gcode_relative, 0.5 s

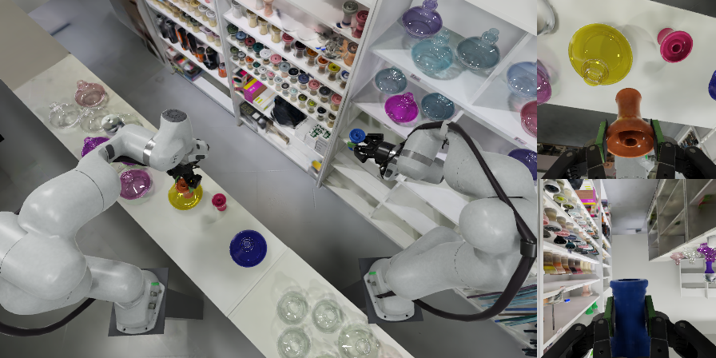R 485 -369 231, 64 66 -40, -72 69 -1, 37. L 333 274 226, -20 14 -97, -51 -86 -2, 54. Camera -149 -26 1308, 41 -1 -91, -4 -100 -1

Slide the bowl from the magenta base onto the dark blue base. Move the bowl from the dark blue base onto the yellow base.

T1 G91 G1 X-92.8 Y113.4 Z-18.1 A0.0 B0.0 C25.2 S0.4
T2 G91 G1 X31.0 Y33.9 Z-6.8 A-0.1 B0.0 C4.0 S14.0
